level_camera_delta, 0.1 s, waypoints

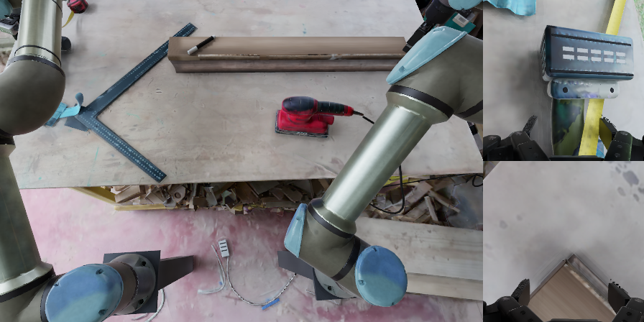R 651 649 715, 0 100 0, -71 0 -70, 87. L -729 699 688, -24 96 -13, -96 -21 17, 71. Camera 758, 2 94 35, 100 -2 0

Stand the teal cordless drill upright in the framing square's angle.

R500500500500501500500 L496514498500500500501
